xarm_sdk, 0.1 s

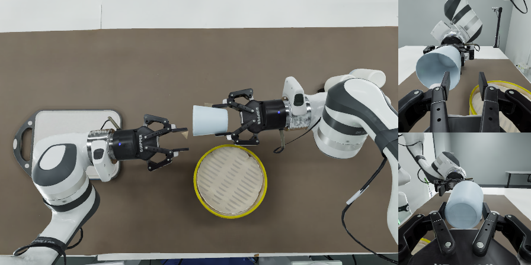R 548 -22 268, -9 100 1, 100 9 0, 67. L 503 58 273, 7 -100 -2, -100 -7 -1, 44. Camera 457 11 896, 10 1 -99, -2 -100 -2
right.set_servo_cartesian([548.5, -22.0, 267.6, -25.2, -89.6, -59.7])
right.set_gripper_position(644)
left.set_servo_cartesian([502.5, 57.6, 272.8, -145.5, -88.9, -120.4])
left.set_gripper_position(425)

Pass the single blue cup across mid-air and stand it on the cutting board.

right.set_gripper_position(261)
left.set_servo_cartesian([514.1, 19.2, 272.3, -196.4, -89.2, -69.1])
left.set_gripper_position(431)
